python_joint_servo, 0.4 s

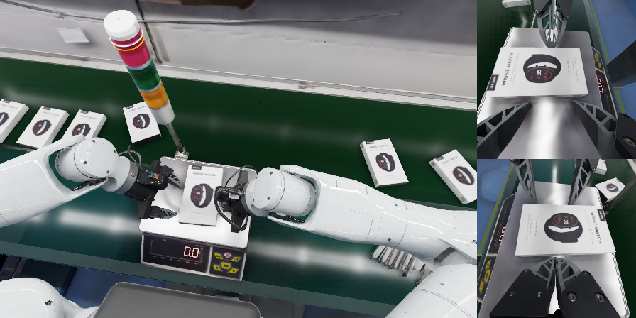R joints -16 -40 -3 -130 55 51 13, 284 21 120, 10 52 -85, 99 -2 10, 0. L joints 18 -5 -1 -128 -35 29 -50, 278 155 120, 2 -52 -86, -100 -5 1, 69. Camera 99 -42 791, 43 6 -90, 14 -99 0
right.servo_j([-0.281, -0.704, -0.047, -2.268, 0.953, 0.886, 0.228])
right.gripper.move(0.000)
left.servo_j([0.308, -0.080, -0.013, -2.228, -0.611, 0.514, -0.873])
left.gripper.move(0.069)

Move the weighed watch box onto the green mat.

right.servo_j([-0.249, -0.752, -0.074, -2.246, 1.002, 0.882, 0.191])
left.servo_j([0.309, -0.106, -0.012, -2.239, -0.623, 0.546, -0.845])
